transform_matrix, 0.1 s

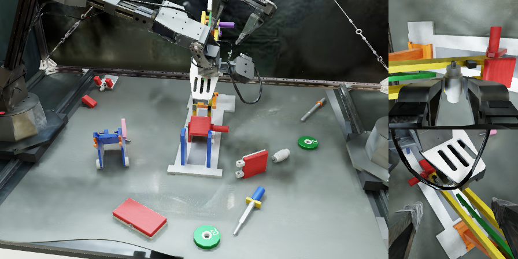R 119 -51 278, -35 45 -82, 46 85 27, 66. L 90 -4 126, 50 -1 -87, -87 -1 -50, 21. Camera -745 -87 587, 82 11 -56, 13 -99 0
right matrix: -0.817 0.457 -0.352 0.119 0.282 0.849 0.447 -0.051 0.503 0.266 -0.822 0.278; gripper: 0.066
left matrix: 0.001 -0.867 0.498 0.090 -1.000 -0.008 -0.010 -0.004 0.013 -0.498 -0.867 0.126; gripper: 0.021

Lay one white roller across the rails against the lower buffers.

right matrix: -0.817 0.457 -0.351 0.119 0.282 0.849 0.447 -0.051 0.502 0.266 -0.823 0.279; gripper: 0.067
left matrix: 0.002 -0.868 0.497 0.090 -1.000 -0.004 -0.004 -0.004 0.006 -0.497 -0.868 0.121; gripper: 0.000
